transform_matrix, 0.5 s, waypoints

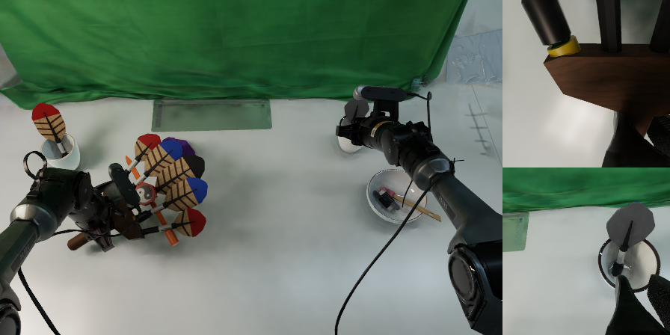R 526 -235 120, 66 4 -75, -2 -100 -7, 23. L 336 293 63, 14 7 -99, -84 -52 -16, 22. Camera 12 15 824, 51 -2 -86, -1 -100 2
right matrix: 0.748 -0.016 0.663 0.526 -0.060 -0.997 0.043 -0.235 0.660 -0.072 -0.747 0.120; gripper: 0.023
left matrix: 0.524 -0.840 0.143 0.336 -0.852 -0.519 0.071 0.293 0.014 -0.159 -0.987 0.063; gripper: 0.022

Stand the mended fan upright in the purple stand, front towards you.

right matrix: 0.749 -0.017 0.662 0.526 -0.061 -0.997 0.044 -0.235 0.659 -0.073 -0.748 0.120
left matrix: 0.541 -0.410 0.734 0.420 -0.360 -0.902 -0.238 0.164 0.760 -0.136 -0.636 0.132; gripper: 0.000
